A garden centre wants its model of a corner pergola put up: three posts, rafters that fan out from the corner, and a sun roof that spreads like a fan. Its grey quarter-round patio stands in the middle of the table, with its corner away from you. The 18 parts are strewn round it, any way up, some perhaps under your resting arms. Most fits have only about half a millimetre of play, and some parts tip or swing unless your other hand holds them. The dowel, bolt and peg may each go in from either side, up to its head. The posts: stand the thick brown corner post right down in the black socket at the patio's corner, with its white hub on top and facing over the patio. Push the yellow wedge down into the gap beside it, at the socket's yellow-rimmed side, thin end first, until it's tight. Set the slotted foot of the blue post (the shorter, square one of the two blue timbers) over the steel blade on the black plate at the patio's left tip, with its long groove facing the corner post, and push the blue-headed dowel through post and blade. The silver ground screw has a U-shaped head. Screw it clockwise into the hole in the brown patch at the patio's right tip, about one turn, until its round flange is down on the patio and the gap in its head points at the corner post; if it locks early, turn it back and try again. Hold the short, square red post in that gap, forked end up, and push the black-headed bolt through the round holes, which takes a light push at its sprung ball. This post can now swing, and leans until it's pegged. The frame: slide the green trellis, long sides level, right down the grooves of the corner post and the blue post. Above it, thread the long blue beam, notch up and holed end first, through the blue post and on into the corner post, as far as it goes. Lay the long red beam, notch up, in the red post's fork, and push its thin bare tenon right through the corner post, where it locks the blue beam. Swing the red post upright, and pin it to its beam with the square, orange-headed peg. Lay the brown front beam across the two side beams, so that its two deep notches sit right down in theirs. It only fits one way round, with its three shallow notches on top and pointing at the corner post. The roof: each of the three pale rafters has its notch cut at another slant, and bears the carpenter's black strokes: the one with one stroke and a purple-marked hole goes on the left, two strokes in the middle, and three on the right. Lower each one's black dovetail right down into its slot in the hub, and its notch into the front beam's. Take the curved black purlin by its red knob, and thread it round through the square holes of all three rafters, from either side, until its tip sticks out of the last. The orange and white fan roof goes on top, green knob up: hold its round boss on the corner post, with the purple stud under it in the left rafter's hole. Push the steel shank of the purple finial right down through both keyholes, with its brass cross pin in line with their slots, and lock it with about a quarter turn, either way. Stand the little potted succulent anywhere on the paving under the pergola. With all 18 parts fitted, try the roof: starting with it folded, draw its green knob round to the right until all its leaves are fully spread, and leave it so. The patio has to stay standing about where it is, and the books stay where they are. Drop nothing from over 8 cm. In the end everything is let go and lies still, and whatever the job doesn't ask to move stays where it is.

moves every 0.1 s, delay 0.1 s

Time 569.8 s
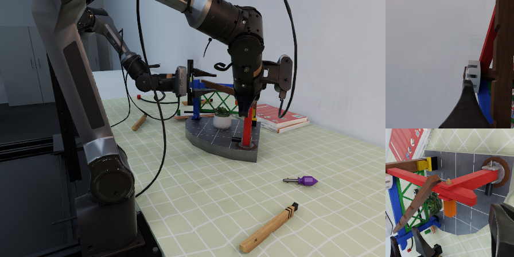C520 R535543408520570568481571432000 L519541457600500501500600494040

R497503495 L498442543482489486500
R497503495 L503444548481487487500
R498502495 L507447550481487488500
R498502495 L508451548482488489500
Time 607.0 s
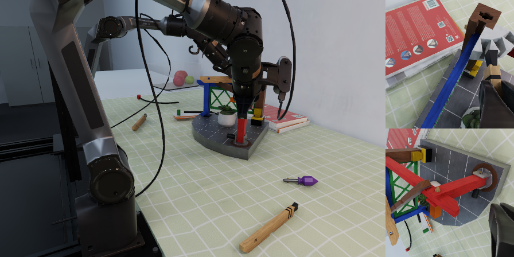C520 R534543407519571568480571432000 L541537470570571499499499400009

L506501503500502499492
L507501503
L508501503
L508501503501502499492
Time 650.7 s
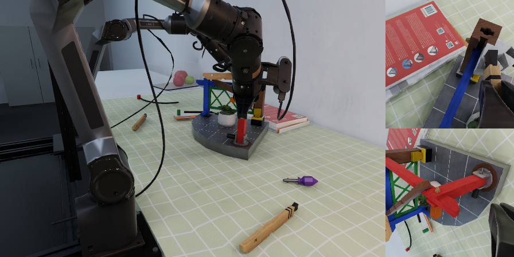C520 R534543407519571568480571432000 L544534472570571495494500400009

L500501499
L500503499
L500504500
L500503500
L499503500
L499504500
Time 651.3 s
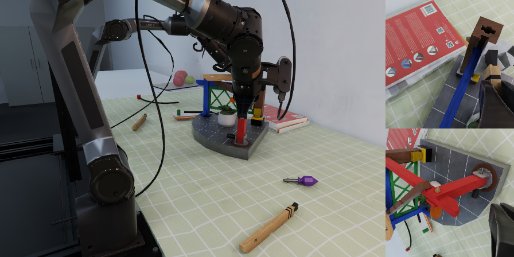C520 R534543407519571568480571432000 L544536472570571495494499400009

L499503501
L499500501
hold
hold
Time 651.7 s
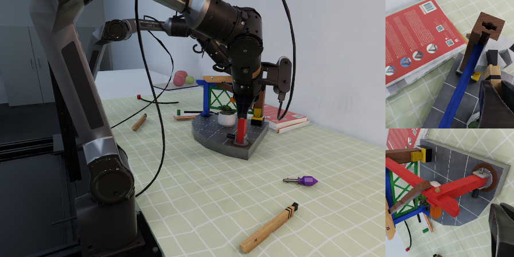C520 R534543407519571568480571432000 L544537472570572495494499400009

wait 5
L500500500
L500501500
L501502500
L501503500
L501504500
L501505500
L501505500
L501505500
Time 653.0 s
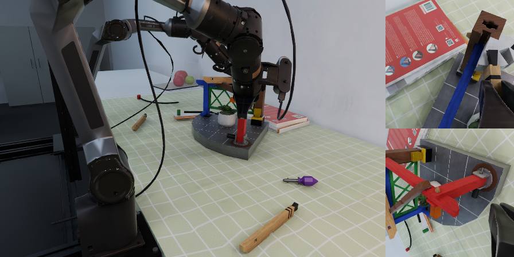C520 R534543407519571568480571432000 L544538472570571495494499400009

L501506500
L501506500
L500505500
L500504500
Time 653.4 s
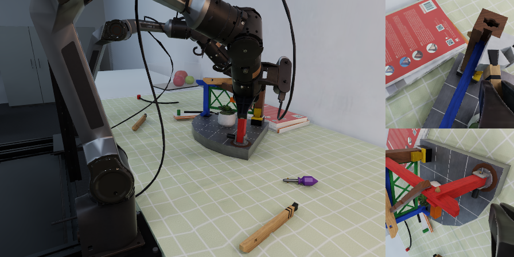C520 R534543407519571568480571432000 L544539472570571495494500400009

L500503500
L500503500
L500504500
L500503500
L500503500
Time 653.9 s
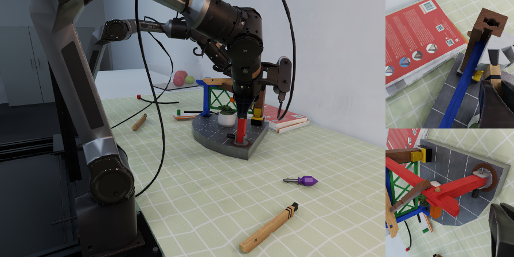C520 R534543407519571568480571432000 L544539472570571495494500400009

L500503500
L500503500
L500503500
L500503500
L500503500
L500503500
L500501500500500500521
L500500500500500499521
L500500500500500500515
L501497500
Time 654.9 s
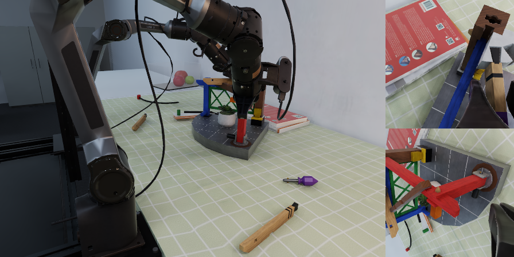C520 R534543407519571568480571432000 L544539472570571496494500400027

L497492501
L493488501
L485481502
L477475502
